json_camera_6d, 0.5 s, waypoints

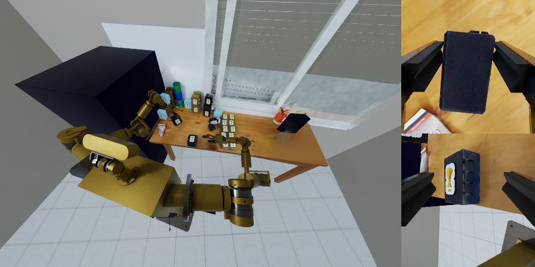R 49 54 1105, -70 0 72, 61 51 60, 76. L -257 -192 1219, 33 32 89, 66 60 -46, 56. Camera 1031, 0 -59 -80
{"right": {"position": [0.049, 0.054, 1.105], "rotation": [0.367, -0.858, 0.359, 0.614, 0.513, 0.600], "gripper": 0.076}, "left": {"position": [-0.257, -0.192, 1.219], "rotation": [0.678, -0.735, 0.011, 0.655, 0.598, -0.461], "gripper": 0.056}}

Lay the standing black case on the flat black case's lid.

{"right": {"position": [0.049, 0.054, 1.105], "rotation": [0.366, -0.859, 0.358, 0.614, 0.512, 0.600], "gripper": 0.078}, "left": {"position": [-0.202, -0.211, 1.205], "rotation": [0.180, -0.967, -0.180, 0.794, 0.251, -0.553], "gripper": 0.015}}
